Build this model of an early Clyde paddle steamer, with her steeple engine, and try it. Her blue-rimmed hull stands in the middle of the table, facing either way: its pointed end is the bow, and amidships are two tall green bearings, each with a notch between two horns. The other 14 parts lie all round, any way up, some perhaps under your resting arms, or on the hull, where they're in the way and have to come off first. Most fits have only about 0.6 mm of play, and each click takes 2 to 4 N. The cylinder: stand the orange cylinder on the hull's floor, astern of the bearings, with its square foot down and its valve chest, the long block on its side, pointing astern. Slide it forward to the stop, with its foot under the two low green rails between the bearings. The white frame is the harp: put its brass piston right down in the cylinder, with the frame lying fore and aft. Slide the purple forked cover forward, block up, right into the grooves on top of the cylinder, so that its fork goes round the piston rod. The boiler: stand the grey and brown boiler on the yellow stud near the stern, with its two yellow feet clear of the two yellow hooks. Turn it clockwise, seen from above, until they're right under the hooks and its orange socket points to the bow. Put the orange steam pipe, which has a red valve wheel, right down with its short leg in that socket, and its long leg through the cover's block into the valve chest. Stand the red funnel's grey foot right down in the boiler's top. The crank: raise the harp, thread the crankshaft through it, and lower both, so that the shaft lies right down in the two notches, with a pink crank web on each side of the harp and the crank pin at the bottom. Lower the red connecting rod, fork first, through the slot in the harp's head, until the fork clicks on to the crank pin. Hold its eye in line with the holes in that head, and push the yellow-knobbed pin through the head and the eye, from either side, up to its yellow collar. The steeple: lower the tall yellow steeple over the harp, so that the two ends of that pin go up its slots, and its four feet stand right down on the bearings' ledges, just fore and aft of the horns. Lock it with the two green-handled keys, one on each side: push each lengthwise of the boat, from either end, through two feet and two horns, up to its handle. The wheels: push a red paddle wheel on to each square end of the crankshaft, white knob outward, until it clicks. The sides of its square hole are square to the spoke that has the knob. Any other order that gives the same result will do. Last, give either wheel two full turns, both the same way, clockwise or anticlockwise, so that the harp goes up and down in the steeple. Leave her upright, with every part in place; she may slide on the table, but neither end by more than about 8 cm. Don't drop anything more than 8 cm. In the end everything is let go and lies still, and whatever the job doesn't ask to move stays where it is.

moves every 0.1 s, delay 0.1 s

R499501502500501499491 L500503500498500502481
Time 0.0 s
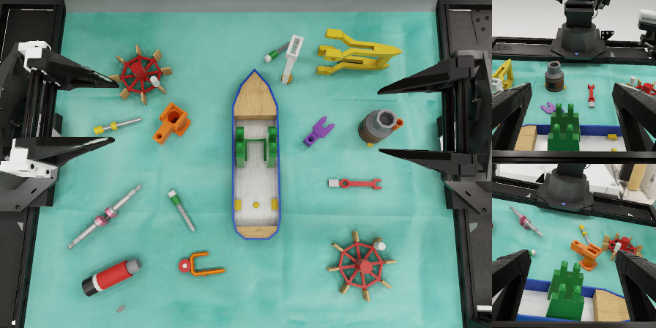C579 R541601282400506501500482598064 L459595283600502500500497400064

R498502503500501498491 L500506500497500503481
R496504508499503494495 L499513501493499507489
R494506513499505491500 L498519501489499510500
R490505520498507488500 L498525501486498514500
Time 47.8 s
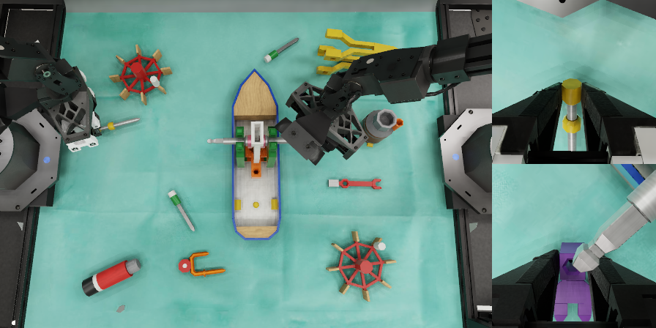C579 R531671292483597481429501571017 L422665297497598480468518593013

R498462501 L515480499499503498490
R495468501 L513487500
R495466501 L515488499499502498490
R495461501 L517488498498502498490
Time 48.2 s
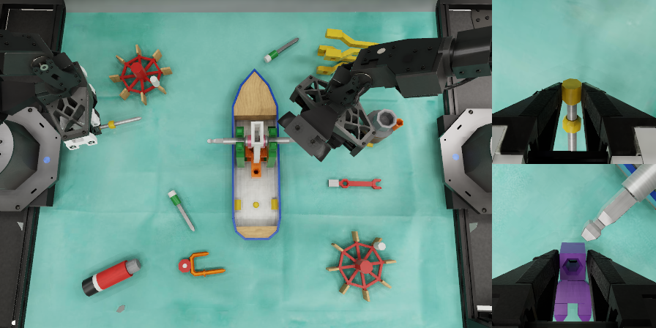C579 R532662292484597481430502571017 L425661296497598479471519594013

R495457501 L517488498498502498490
R494456502501500503490 L520486497498503498490
R495454501 L523484496497504498490
R495456501 L523484495497504498490
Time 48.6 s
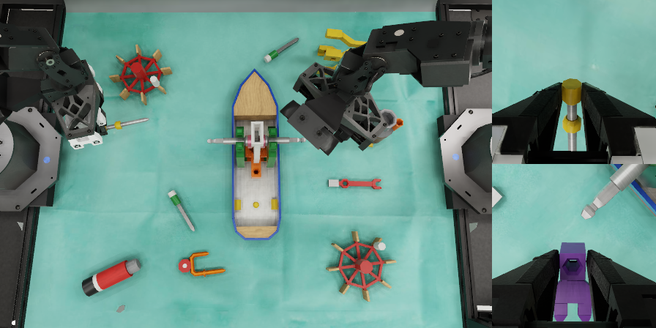C579 R532648292484597481430502571017 L431657294498597475475523594013

R495457495501498503490 L527481493496504497490
R495459489501497502490 L532477492495505497490
R494469477500494502490 L535474491495506497490
R493480469500491502490 L536473491495506497490
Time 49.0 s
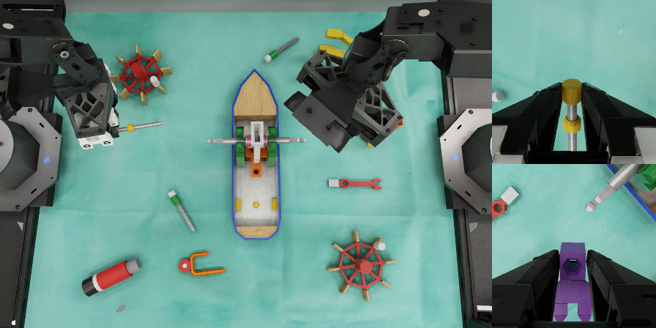C579 R531638290484597481428502569017 L438651292498596471480528594013

R493488463500490503490 L536473490495507496490
R492490461500490503490 L536473490494506496490
R492491460500490503490 L534474491494506496490
R492492460500490503490 L533475492495506496490
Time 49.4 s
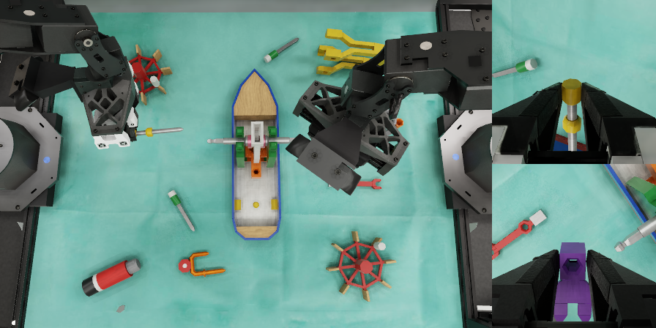C579 R530635275487597479419501558017 L451642288498593463488536592013

R491494460500490502490 L525481493497504497490
R491495460500491502490 L518485495498503497490
R491496460500490502490 L512490498499502498490
R492496460499490502490 L508493500
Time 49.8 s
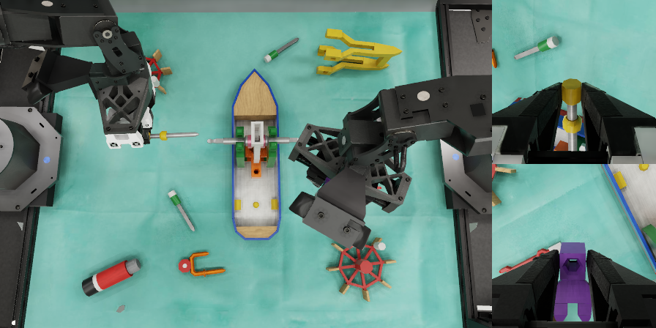C579 R530635262489597478413501548017 L456639286497592461492539592013

R491500464499491501490 L506494500
R492503467499493501490 L506494500
R493514477499495502490 L506494500
R493522485499497502490 L505494501
